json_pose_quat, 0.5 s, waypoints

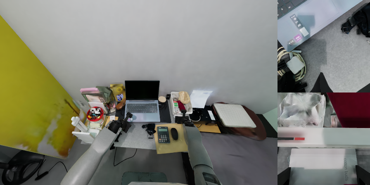R 616 -348 42, 71 -4 -70, -4 -100 1, 80. L 477 157 177, 42 -29 -86, -57 -82 0, 0. Base. Camera 156 58 964, 65 2 -76, 2 -100 0
{"right": {"position": [0.616, -0.348, 0.042], "rotation": [0.014, 0.922, -0.018, 0.386], "gripper": 0.080}, "left": {"position": [0.477, 0.157, 0.177], "rotation": [0.078, 0.920, -0.291, 0.252], "gripper": 0.000}, "base": [0.000, 0.000, 0.000]}

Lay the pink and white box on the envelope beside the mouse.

{"right": {"position": [0.563, -0.349, 0.055], "rotation": [0.000, 0.924, -0.005, 0.383], "gripper": 0.076}}
